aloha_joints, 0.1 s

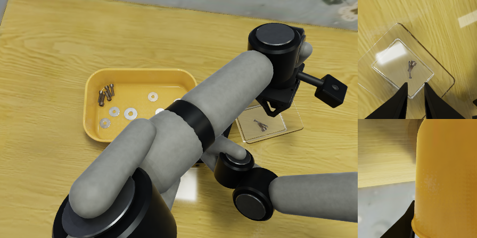R joints -65 20 -111 -90 -76 39 -48, 480 -17 65, 82 6 -57, 3 99 13, 3. L joints -53 -15 -56 -48 -19 16 -86, 448 -168 100, -35 -18 -92, -82 53 21, 20. Camera 269 68 656, 28 -7 -96, -5 -100 6
[-0.920, -0.261, -0.981, -0.831, -0.339, 0.276, -1.507, 0.22, -1.131, 0.352, -1.941, -1.571, -1.327, 0.679, -0.833, 0.03]

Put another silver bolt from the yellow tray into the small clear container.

[-0.929, -0.260, -0.982, -0.833, -0.336, 0.285, -1.517, 0.24, -1.131, 0.353, -1.942, -1.572, -1.324, 0.675, -0.836, 0.00]
